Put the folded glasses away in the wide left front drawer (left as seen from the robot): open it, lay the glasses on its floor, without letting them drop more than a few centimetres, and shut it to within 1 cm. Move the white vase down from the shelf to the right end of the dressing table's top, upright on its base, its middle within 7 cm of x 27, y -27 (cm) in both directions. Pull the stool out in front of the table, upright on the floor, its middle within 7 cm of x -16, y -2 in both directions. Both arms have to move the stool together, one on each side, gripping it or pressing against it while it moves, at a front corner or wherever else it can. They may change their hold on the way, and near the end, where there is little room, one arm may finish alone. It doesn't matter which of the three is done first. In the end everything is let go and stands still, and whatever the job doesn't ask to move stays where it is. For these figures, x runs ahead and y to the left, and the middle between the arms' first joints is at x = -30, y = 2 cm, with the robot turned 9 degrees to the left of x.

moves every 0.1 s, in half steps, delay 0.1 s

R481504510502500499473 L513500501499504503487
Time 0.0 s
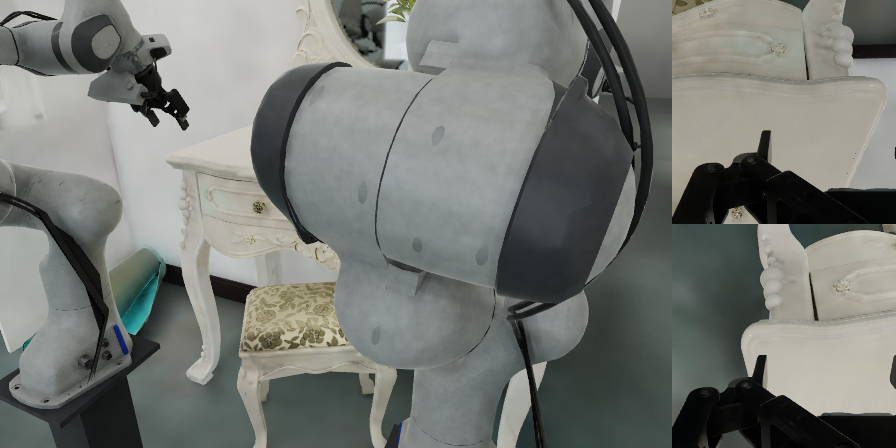C524 R590570443518589542410498543088e514523315 L403566529521587545410500543087e350525387

R462506518503502501473 L526502504497508503487
R430512534505504502475 L546502507494516507490
R406514544510506502485 L564502512493522509500
R383518556513508501494 L581498518490528513500
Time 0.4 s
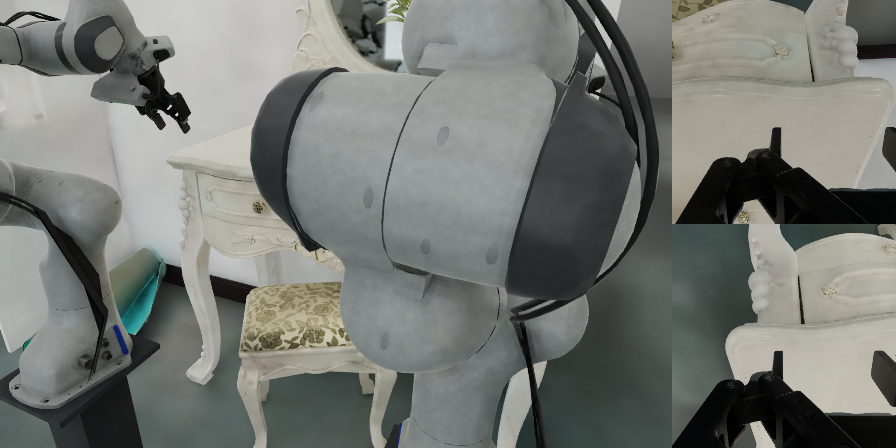C524 R584572446517589542410497543063e514524314 L406567528521588543411498546074e350523389

R367522560515510500500 L594496523488530514500
R357524563517510499500 L609494528485534517500
R354526561519512499500 L619496530484538518500
R356528561522512500500 L626498531482540519500
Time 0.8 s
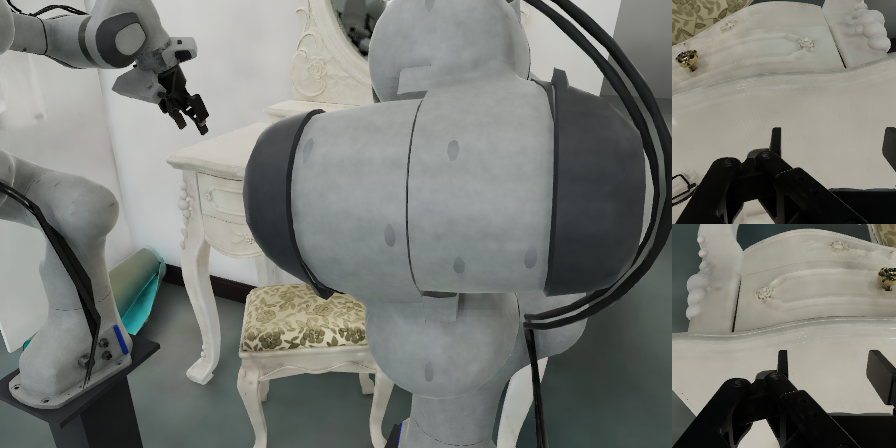C524 R563575456519587546411495546060e514526312 L418568530521590537419494559074e350515399

R356530559522512500500 L628498531480540519500
R357532558523512499500 L629498532481540521500
R356534559523512499500 L629498532481540521500
R354538561524512501500 L631498532480540519500
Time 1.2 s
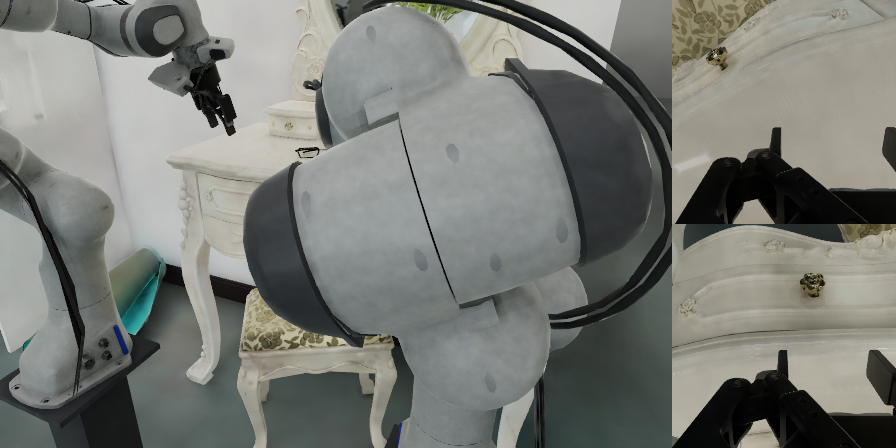C524 R540579464523581554413492549060e514527310 L435568533518595527433491574074e356504416

R353542562525510502500 L631498532480540519500
R352544565524508505500 L630500530482540519500
R348544566525506507500 L630500530484540518500
R348542573524506510500 L630500530483540516500
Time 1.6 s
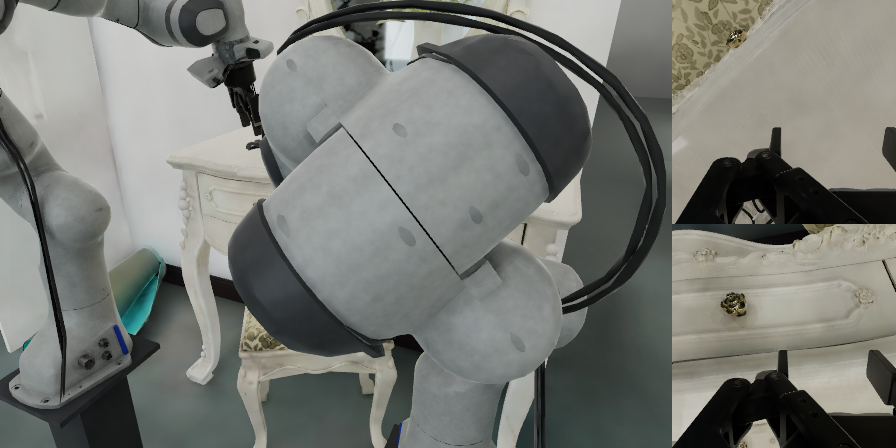C524 R518585471527572564415486551060e509527314 L452570536513598517450491586074e367498432

R350542576523504512500 L630500530483540516500
R350542583521502515500 L627500529484540513500
R349542585520500517500 L627500529484540513500
R350542587517498521500 L619500526486536513500
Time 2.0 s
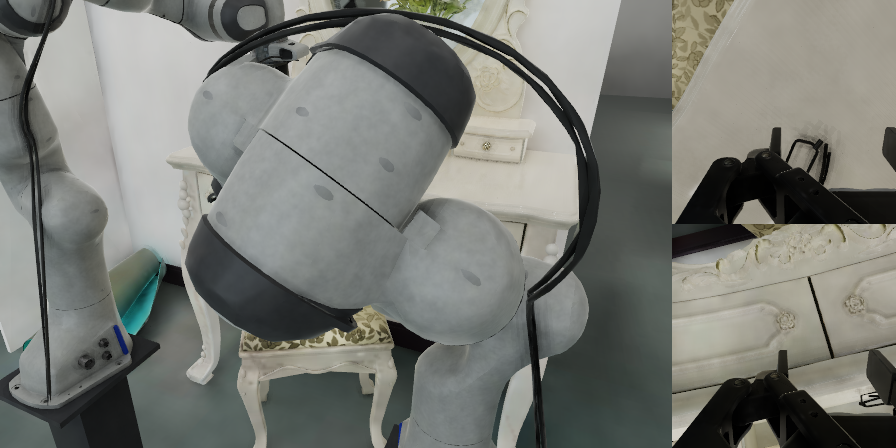C524 R495591480525563573415478549060e498527322 L469571539507599509469494595074e380497446

R349540590518496523500 L612500524487534510500
R352538591516494523500 L598498522489530509500
R354538590515494524500 L586496518490526507500
R368532584512494523500 L569494514492520506500
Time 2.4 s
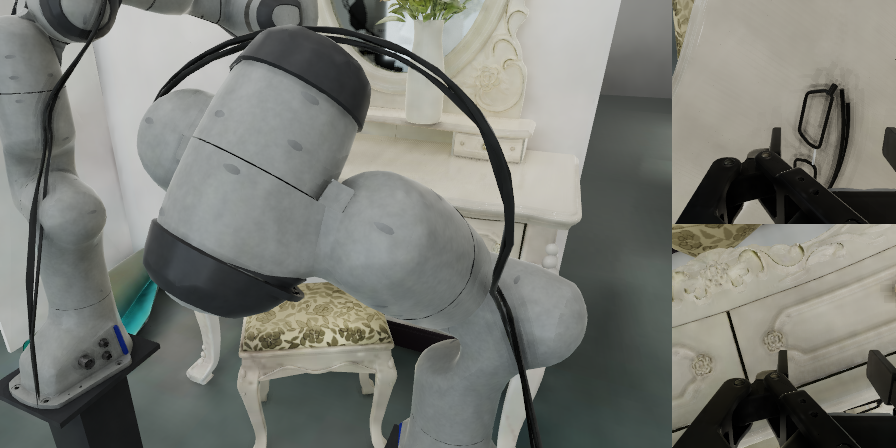C524 R473598491518557580416466543060e486529333 L483572542503600504485497599074e393500457

R380528577511494521500 L559492512492518506500
R404518565510494518500 L541492509493512503500
R423514554509496516500 L526490506496508502500
R452506540507498510500 L517490504
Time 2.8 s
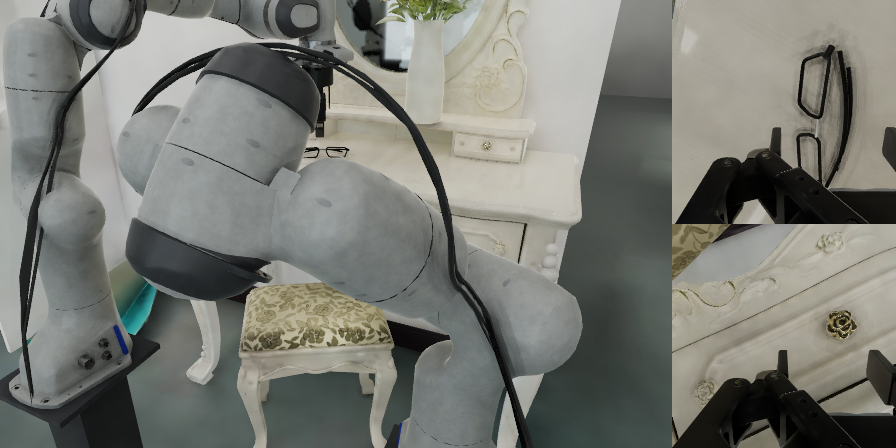C524 R457603500509555583418457538060e478533344 L490573544500600501492499600074e399503463

R472502527505500507500 L510490498
R484498520504502505500 L507488497
R491496515504502505500 L507490497
R493498514 L507492497
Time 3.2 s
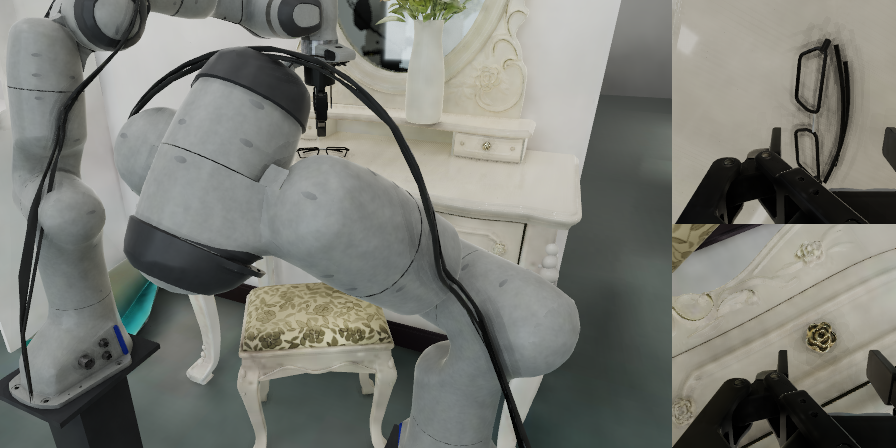C524 R453603502507554584418455537060e476534347 L491572544500600501493499600074e401503464

R495498513 L506496498
R495498513 L504500498
R498498510
R499498507
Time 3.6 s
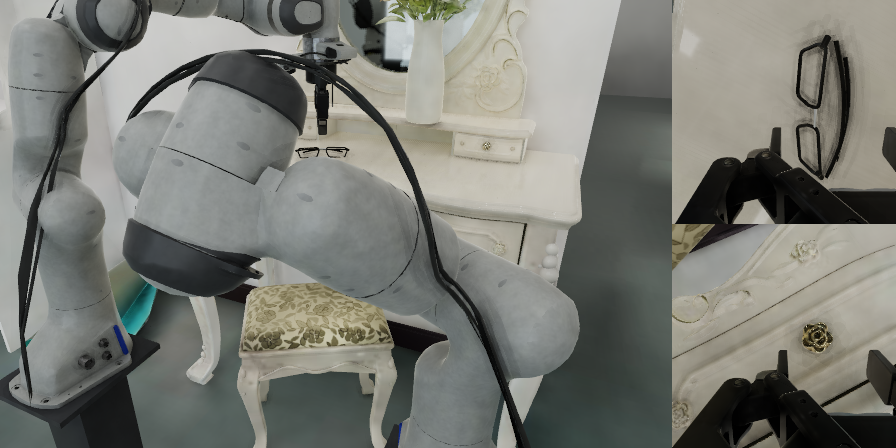C524 R452603503507554584419454537060e475534347 L492572544500600500494500600074e401503464

hold
hold
hold
hold
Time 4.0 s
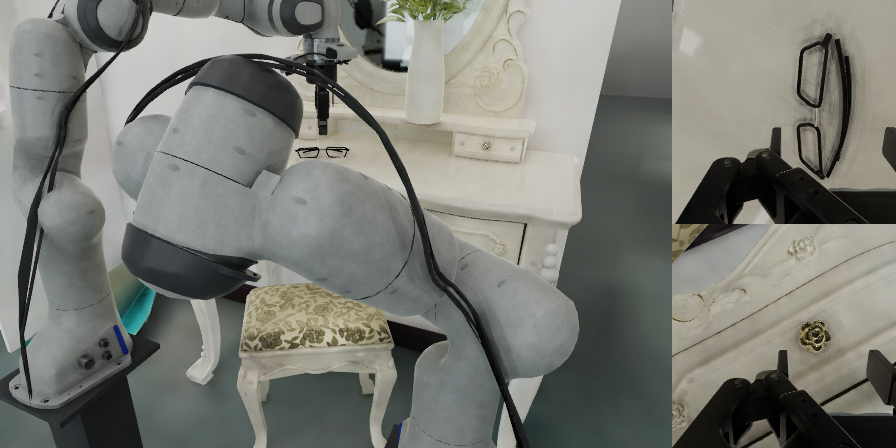C524 R452603504507553585420453536060e474535348 L492572544500600500494500600074e401504465

R504512514 L498518501
R506522530 L498536501
R509534548 L498558501
R511540563 L499574503
R509536561 L501574502
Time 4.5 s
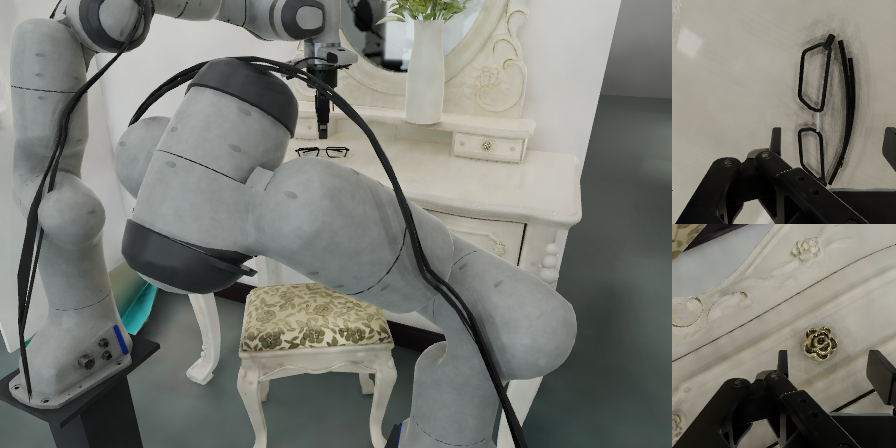C524 R453607508508553585420453536060e473536352 L492576544499600499494501600074e402504465

R506530556 L498568501
R500518535499498498460 L498546501501500497460
R494506518499496498460 L496526500503500497460
R491500504498496496460 L496512500503500497460
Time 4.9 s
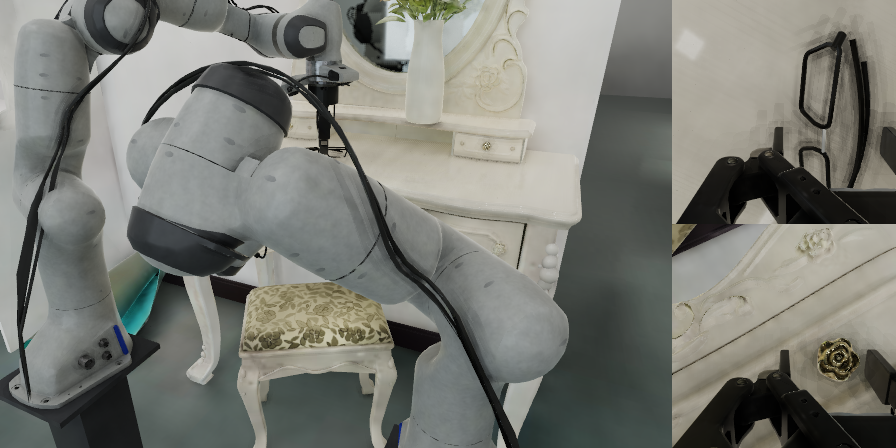C524 R455611516508553584421452538053e470538362 L492585544499600498494502600066e403505466

R490498498498496496460 L496506502503500497460
R492498497498496496462 L496506500503500497460
R502504495498498494472 L496506500503500497460
R502504495498498494472 L496506500503500497460
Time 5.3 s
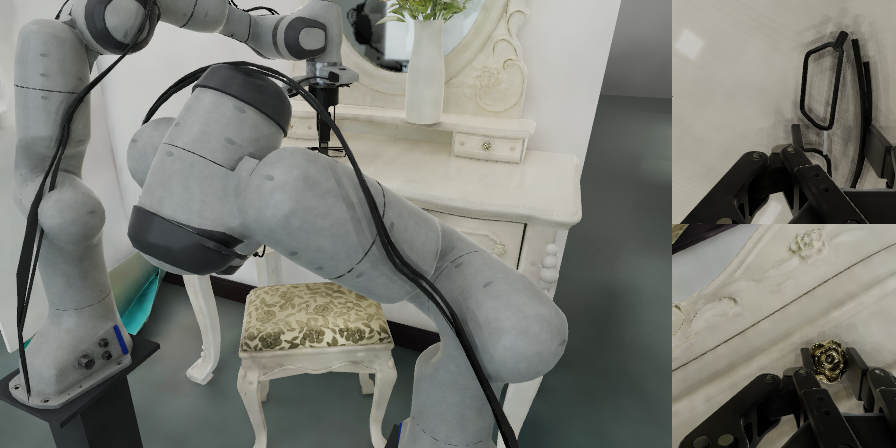C524 R454611516507553585421451537029e470538362 L492585544499600498494501600048e403505466

R502504495498498494472 L495506498503500497460
R502504495 L495506498
R502504495 L495506498
R502504495 L495506498
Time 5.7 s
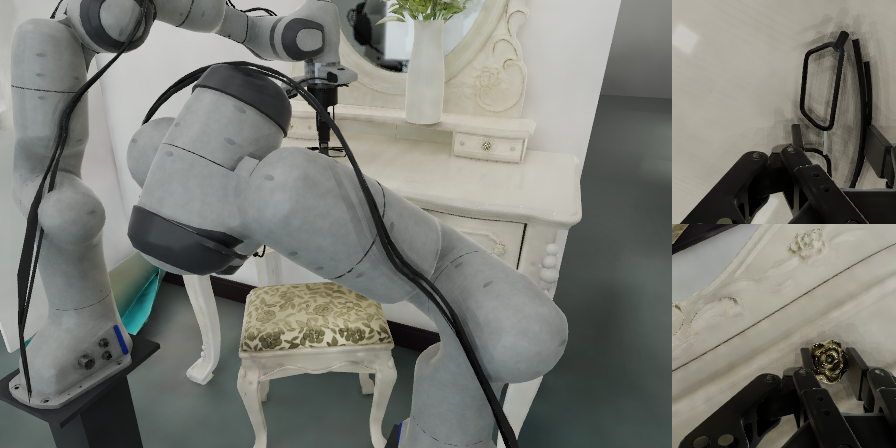C524 R454611516507553585421451537029e470538362 L493585544501600500494500600047e402504465

R502504495 L495506498
R493504477 L496494500
R484504457 L497482499
R472506429 L497462499
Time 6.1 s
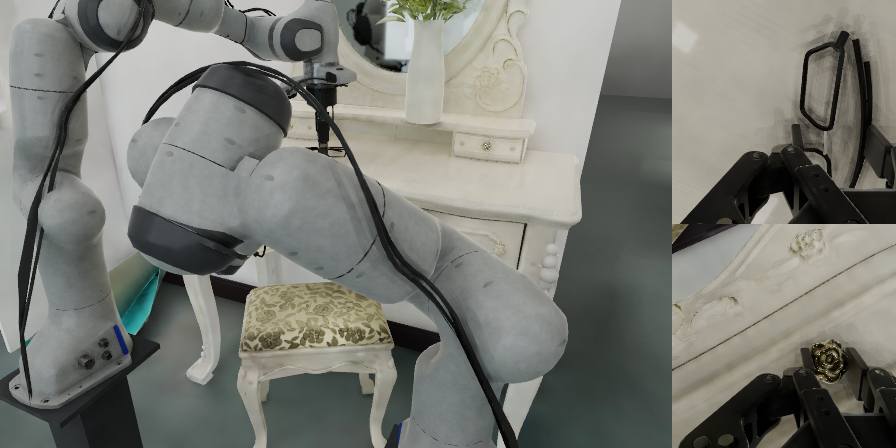C524 R454611516507553585420452536029e470538361 L492585544501600501494500600047e401504465

R460506406 L497444497
R453506388 L493422490
R449508380 L494408485
R449508378 L487410475
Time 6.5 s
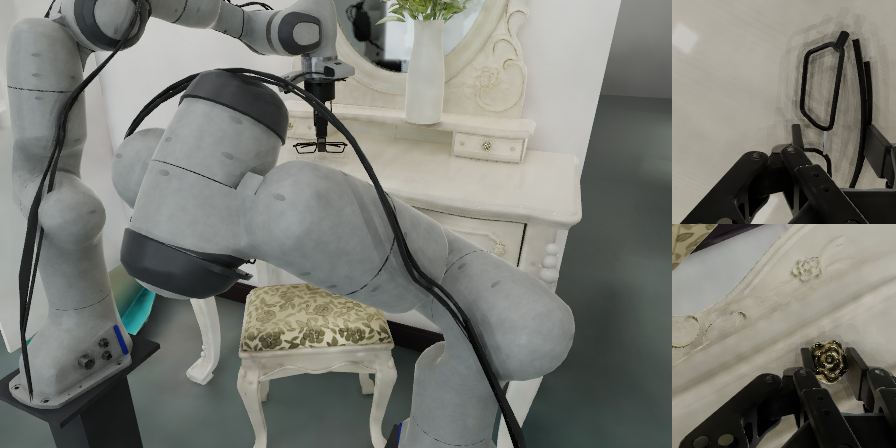C524 R449611505507553584418455535029e471539351 L491580544501600501494499600047e400503464

R449508380 L481420465
R450510382 L478438457
R451510384 L473452453
R453510389502504504490 L474466454
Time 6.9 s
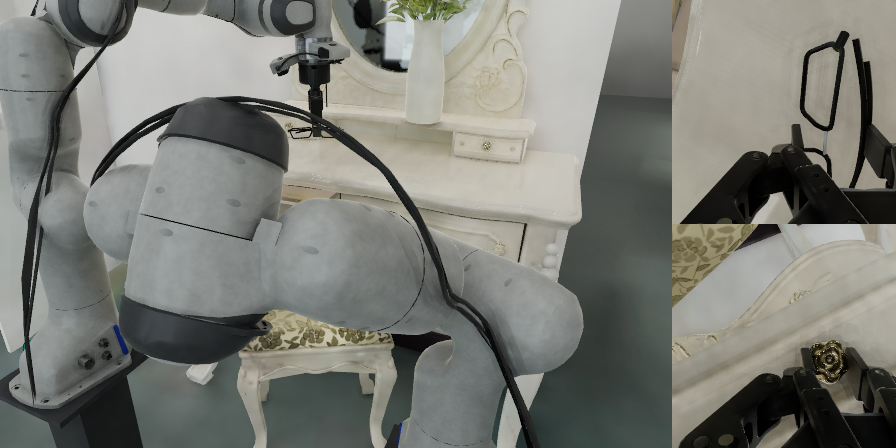C524 R442611489507553584418455535029e475543335 L488571540502600501495499600047e396501460

R455512393500504506490 L474474459
R463512407500504506490 L482480468
R468512418500504506490 L489484479
R479512446500504506490 L496486484
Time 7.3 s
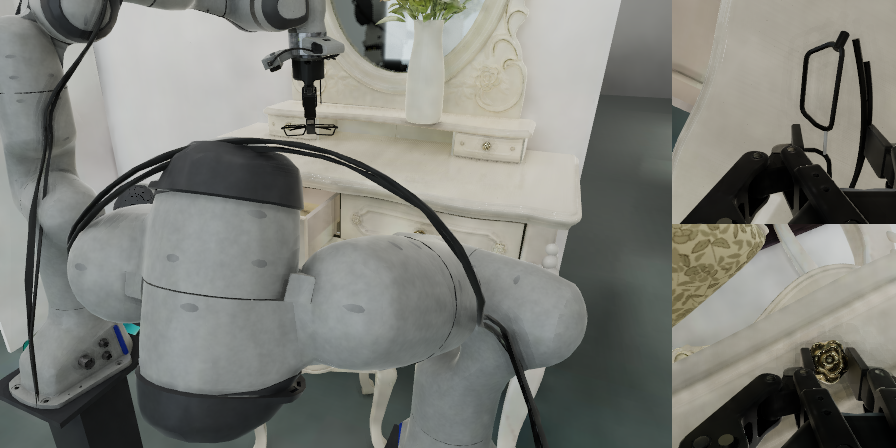C524 R435611475507553585417455535029e480548323 L485569535502600501495499600047e393499457

R488512466499504507490 L500486489
R497512482499504507490 L501486491
R499512487499504507490 L501486493
R500512489499504507517 L502488495
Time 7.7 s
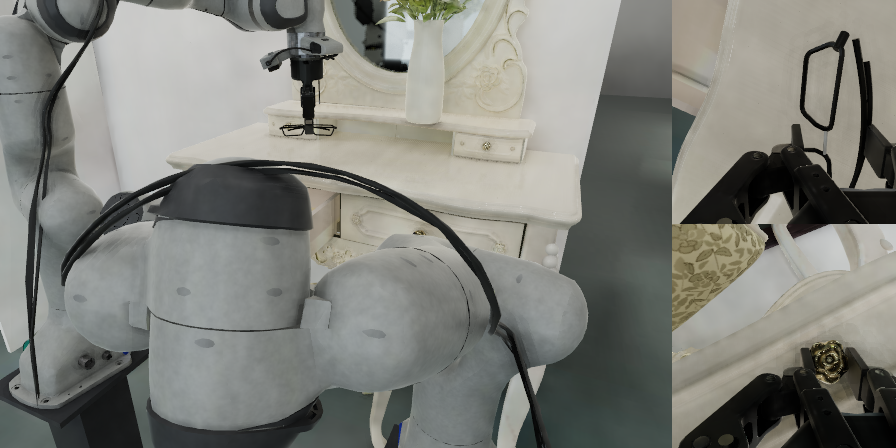C524 R433611471507552585417455534029e482550318 L484568534501600500495500600047e392499456

R500512489499504507517 L504490498
R500512489496504506517 L505492502
R501508491498504505510 L505496502
R501498497500504504500 L504500505
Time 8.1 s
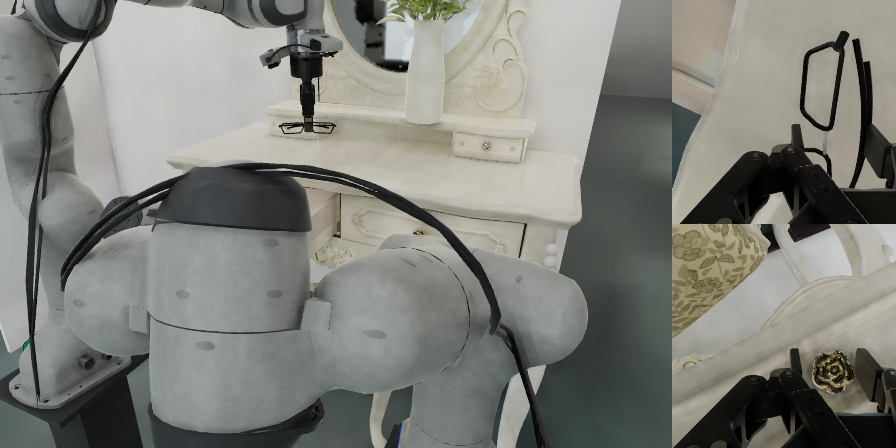C524 R433613470507553585418455535045e483551318 L484567533501600500494500600047e392499455

R503492501 L504502505
R503492503 L504504505
R503492503 L504504505
R502492504 L503504503
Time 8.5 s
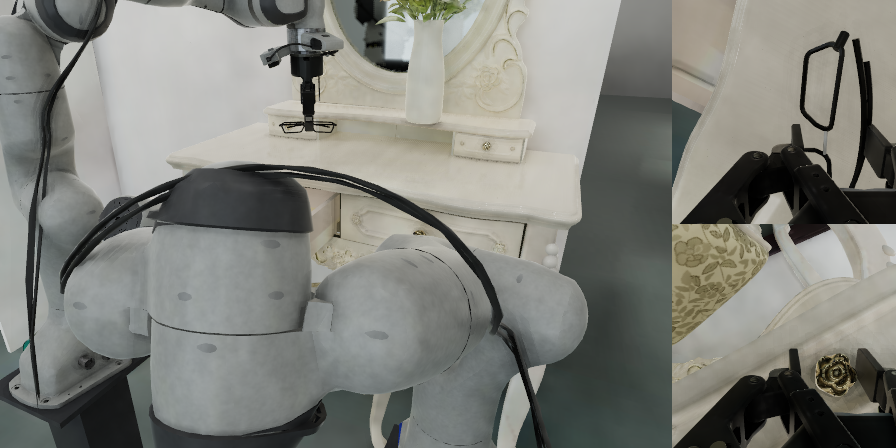C524 R433613470507553584419454536045e483551318 L484567533501600500494500600047e392499455

R501494502
R500496500
hold
hold
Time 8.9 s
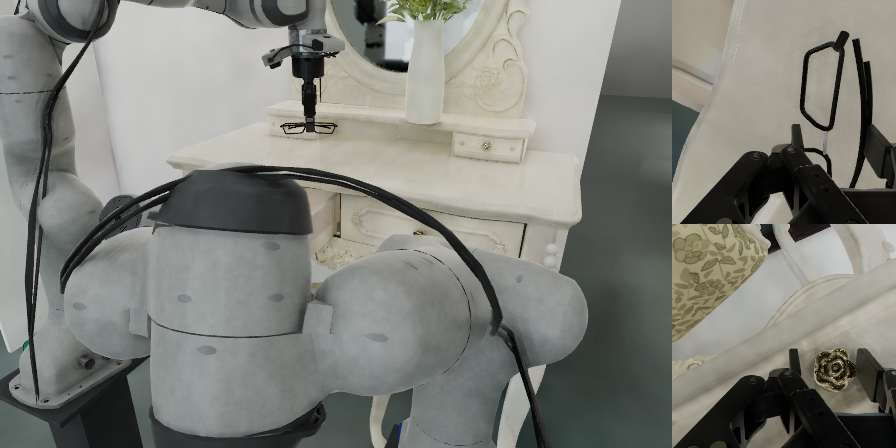C524 R433612470507553585419453536045e483551318 L485567534501600500494500600047e392499456

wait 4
L484500483501506502490
L470502465501512502490
L450504439500522500490
L430508417500530500490
L408510389502536499490
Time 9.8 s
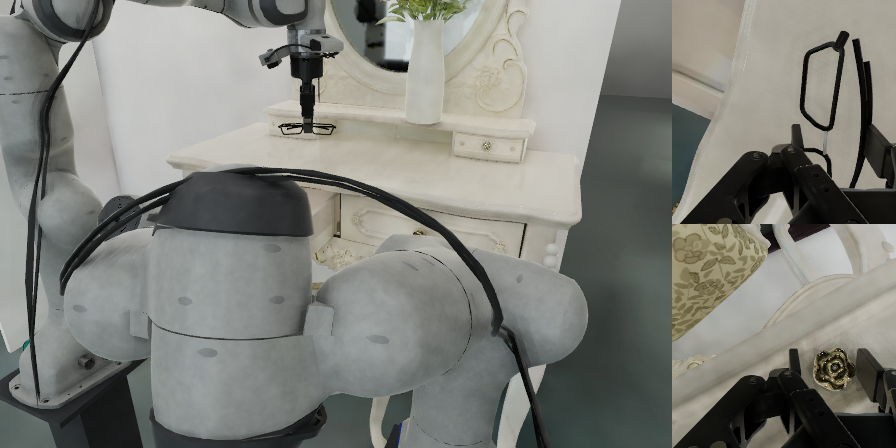C524 R433612470507553585419453536045e483551317 L483567530499600499499501600047e390499453

L394512371501542497490
L385516357503546497490
L381520351502548495490
L385536357502546495490
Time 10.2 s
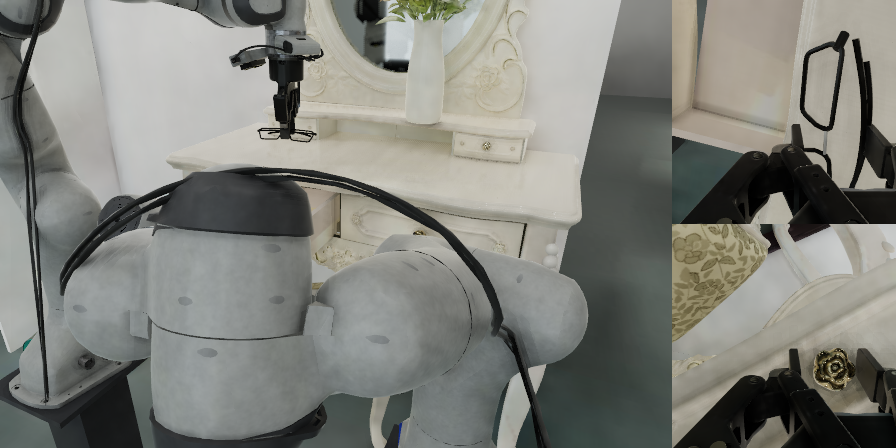C524 R433612470507553585419453536045e483551317 L471567514498600499518502598047e377497442

L391550366502544495490
L413580398502534495490
L437606427502524495490
L465626458501516493490
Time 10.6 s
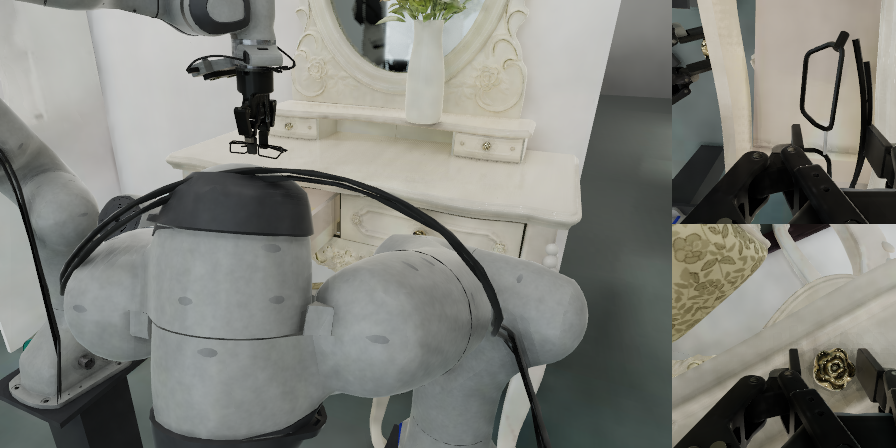C524 R433612470507553585419453536045e483551317 L456574495497600499537502593047e360500429

L483638479502510495490
L493642488502508495490
L497640493502506495490
L500634494502506495490
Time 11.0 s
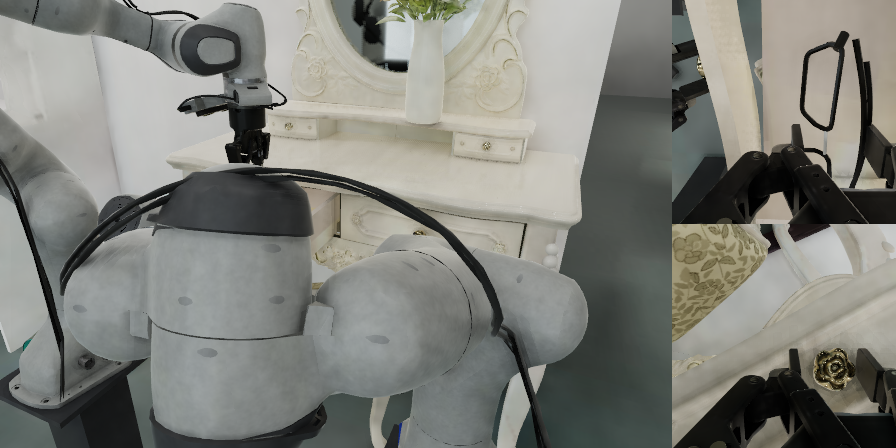C524 R433612470507553585419453536045e483551317 L454590493498600499539502592047e358500427

L500630494500504496490
L500616494500504496490
L500602496
L500584496501506497490
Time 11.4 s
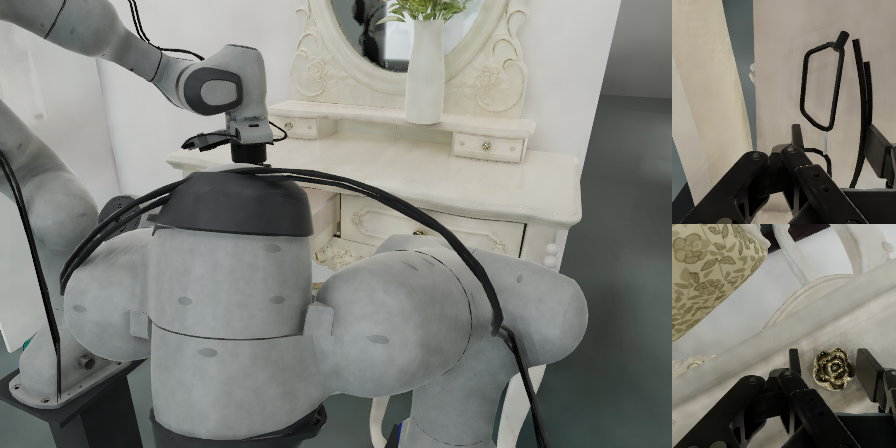C524 R433612470507553585419453536045e483551317 L454608493499600499539502592047e362499430

L502572495503506497490
L502562495503506497490
L500560496503504497490
L500544496501504497516
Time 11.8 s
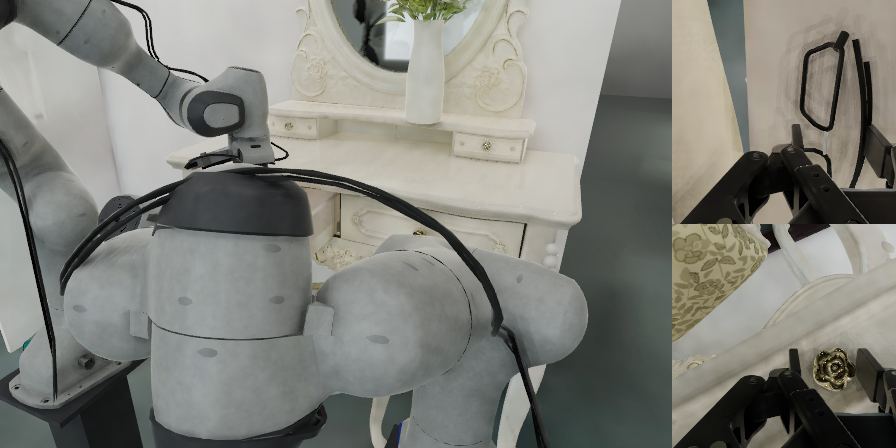C524 R433612470507553585419453536045e483551317 L454618493498600499540501592047e366498433

L498530496501504497516
L498518496502504495516
L498512496502504495510
L498512496502504495500
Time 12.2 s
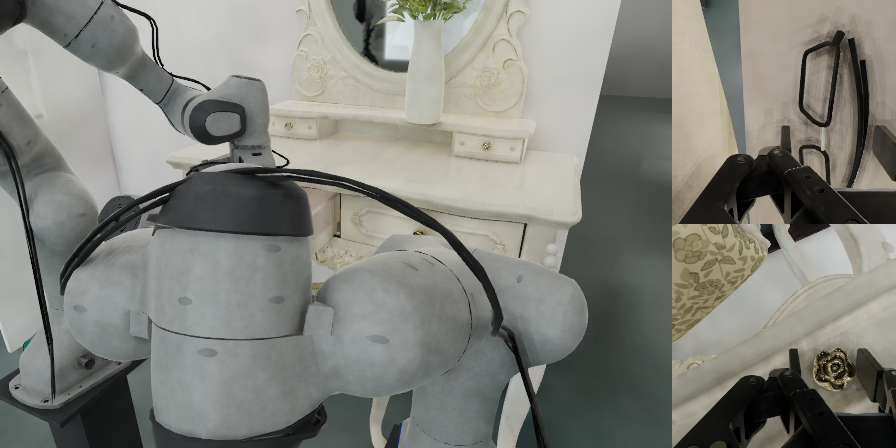C524 R433612470507553585419453536045e483551317 L454620493498600499540502592063e368498434

L498512494
L496510495
L496506495
L496500500
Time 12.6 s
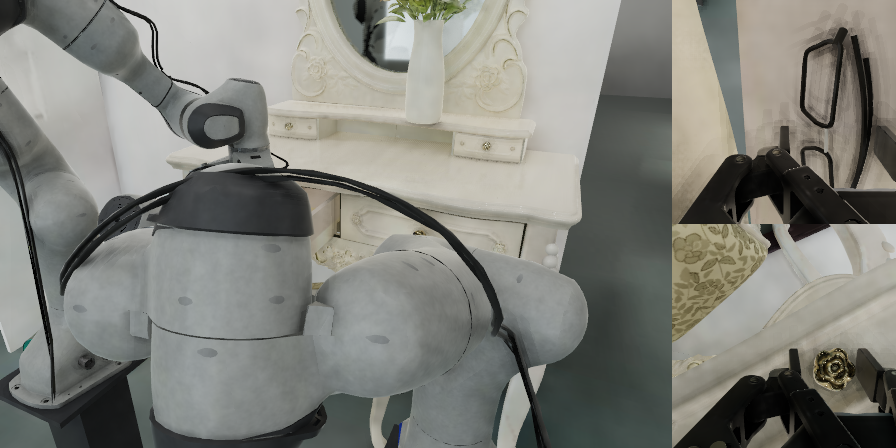C524 R433612470507553585419453536045e483551317 L454622492500600499541501591063e368498434

L496496502
L497496503
L497496503
L498472501
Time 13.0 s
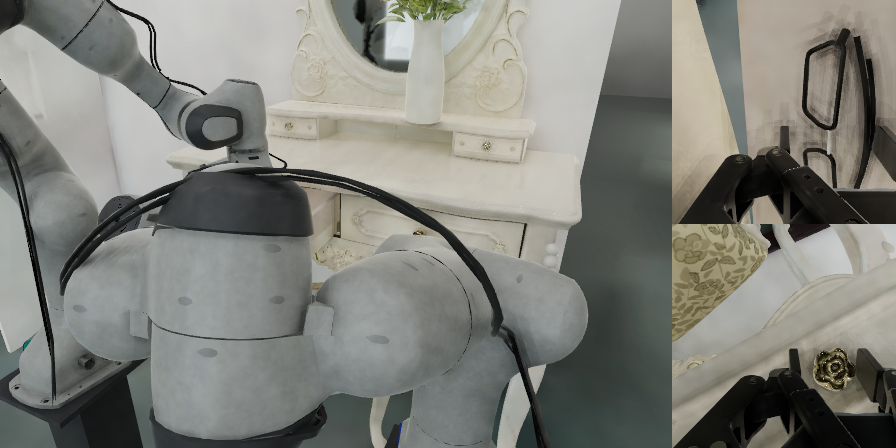C524 R433612470507553585419453536045e483551317 L454622492500600500542500591063e367498433

L500448500
L499410498
L499378498
L500354500
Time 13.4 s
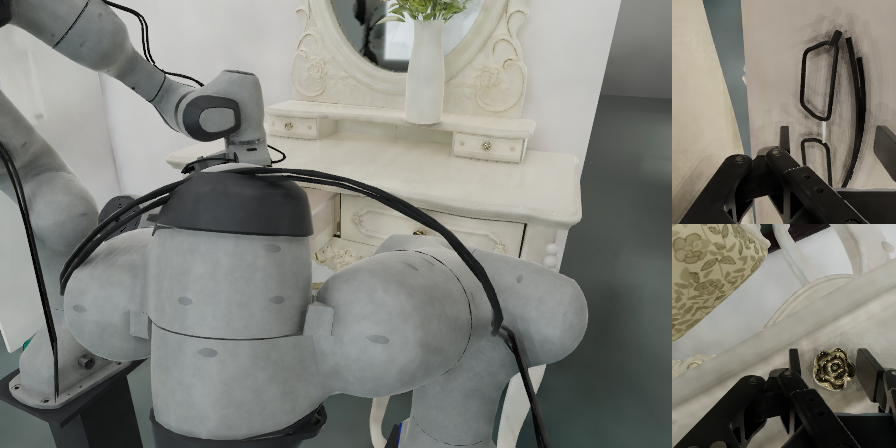C524 R433612470507553585419453536045e483551317 L454615492501600500542499591063e363499430

L500344500
R509500520 L496342502
R516500539 L493344505
R527498564 L470360521498498505500
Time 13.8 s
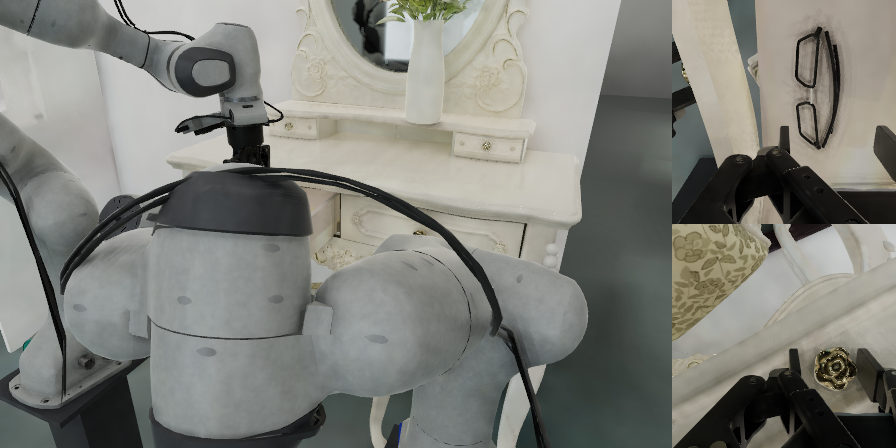C524 R435612471508553584419454537045e482551319 L454590492502600501542498591063e355502424

R531498583 L447374540496498506500
R536498602 L416402564496498506500
R542500615 L393426582499498507500
R542500621498498505500 L384442586499500507500
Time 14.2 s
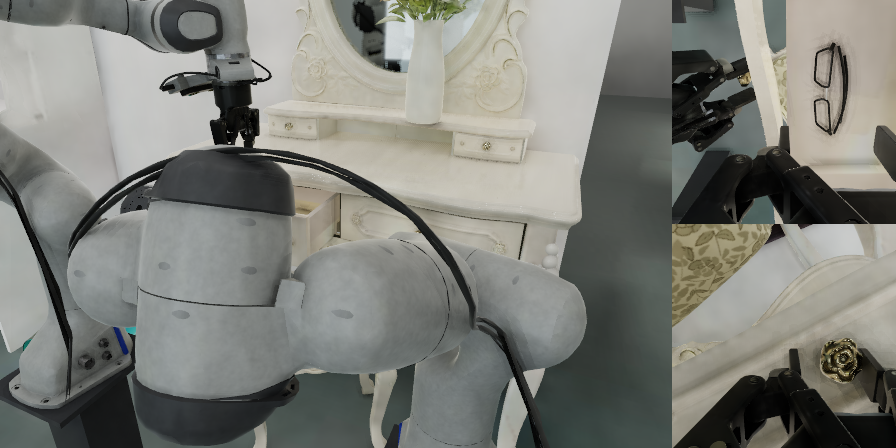C524 R440612481510552585419455537045e478549326 L447575496503600500542498591063e351504421

R541502622498498505500 L383452582499500507500
R539500618499496507500 L400460571499500507500
R537500614499496507500 L416464559499498507500
R534500605499496507500 L445476540499498509500
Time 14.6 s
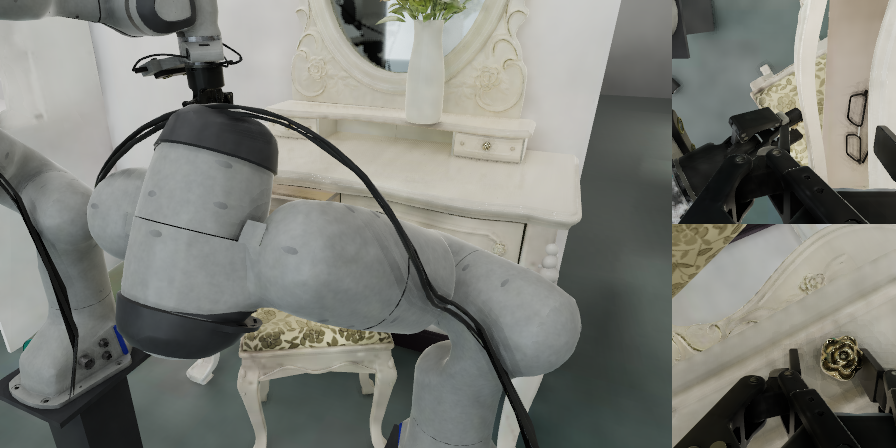C524 R449611499510552585419455538045e471544343 L432569507504600500542498591063e348506418

R528500597498496505500 L465484526499500509500
R521500580498494505500 L479490517499500509500
R514502568499494507500 L483492516499500509500
R502502540500494506500 L483492516499498509500
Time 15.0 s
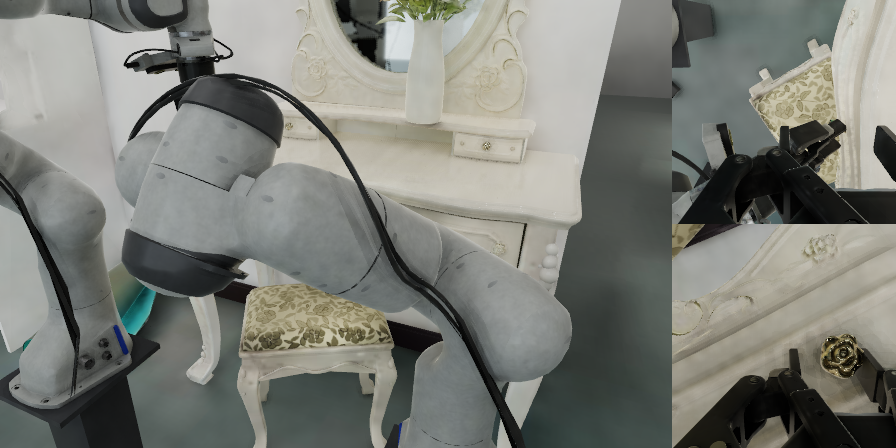C524 R455611514511553584419455538045e469540358 L429567509504600500542498591063e347506418

R491502521500494506500 L483492516499498509500
R488502507500496504500 L488494514499498507500
R488500507502496504500 L496496510498498505500
R488500507 L502500506
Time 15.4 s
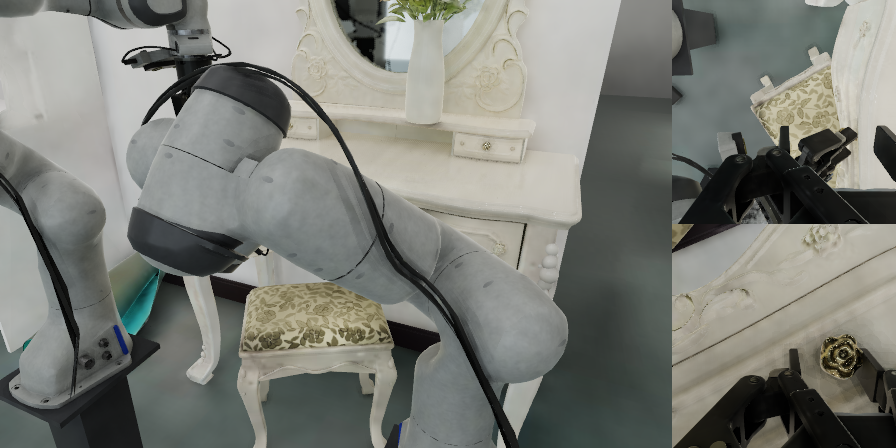C524 R456611517510554584419455538045e470538362 L426566510501600500542499591063e347506418

R488500507 L505502502
R490500507 L504502498
R490500507
R492500508
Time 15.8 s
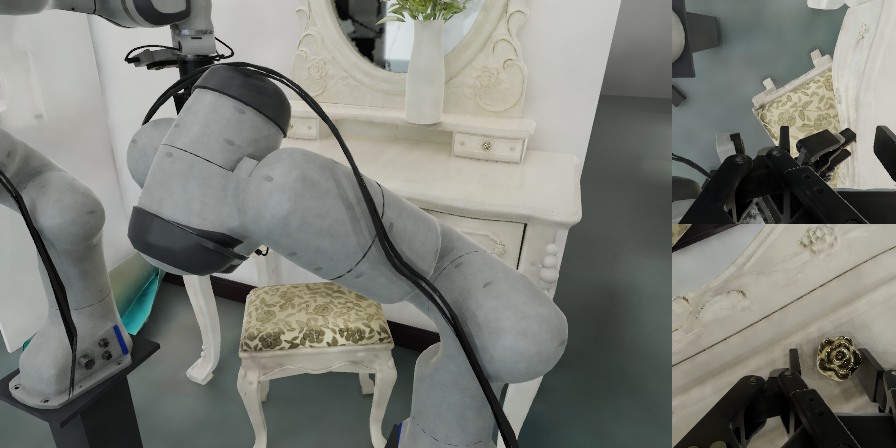C524 R456611517509553584419454537045e470538363 L427567511500600499542501591063e348505420

R496500506
R500500504
hold
hold
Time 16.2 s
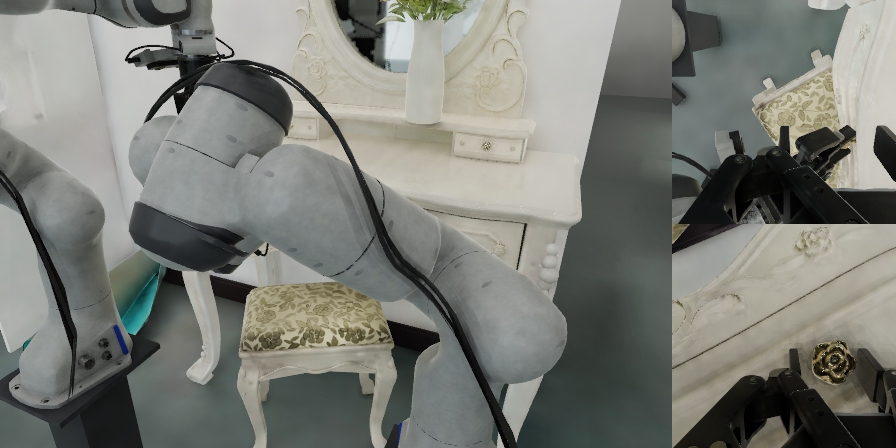C524 R455611517507553584419453537045e470538364 L427566511500600499541501591063e348505420

hold
hold
hold
hold
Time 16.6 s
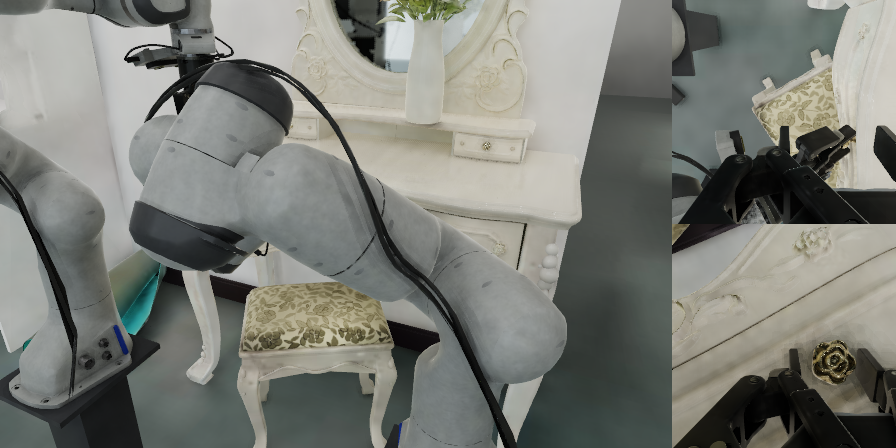C524 R455611517507553584420453537045e470537364 L426566511500600500541500591063e348505420

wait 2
R506496482500498496500
R510490461501498491500
R521476426501498482500
R531464394501498478500
